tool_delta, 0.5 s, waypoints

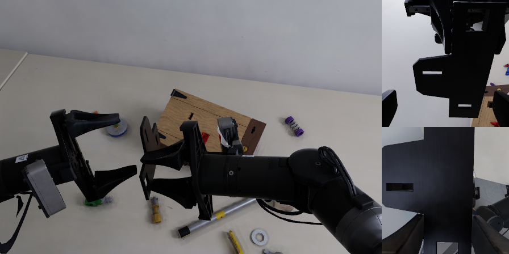R -54 399 214, -94 27 20, 16 89 -43, 44. L -114 399 257, 96 -5 29, 17 90 -41, 93. Camera 697, 0 80 60, 100 0 0

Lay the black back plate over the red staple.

R500500500501499501456 L501506496498500500499
